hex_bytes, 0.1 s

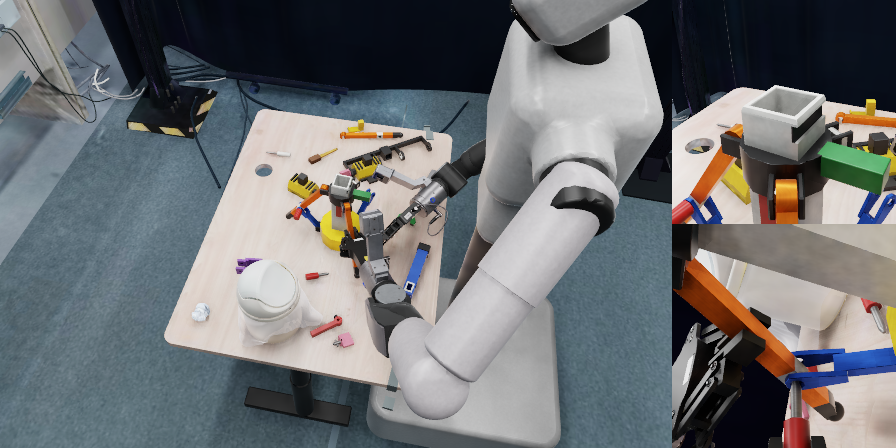R 99 1040 714, -71 14 -69, -11 95 31, 15. L 37 1000 718, -28 33 90, 96 2 29, 12. Camera 1121, 0 80 60, 100 0 0

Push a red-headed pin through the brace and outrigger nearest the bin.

8107FF814800800800FFF800800800800800800FFF
